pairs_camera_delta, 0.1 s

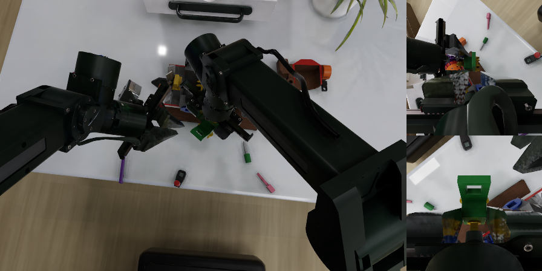R 14 -25 638, -12 30 94, -74 -66 11, 30. L -54 -14 567, 69 11 71, -57 70 44, 21. Camera 773, 0 -24 -97

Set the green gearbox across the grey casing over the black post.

R: position x=-4 y=-10 z=-7 rotation rx=+2.3 ry=+0.9 rz=-2.9 grip=-30 | L: position x=-37 y=+1 z=-7 rotation rx=+3.7 ry=-6.8 rz=-3.0 grip=+1
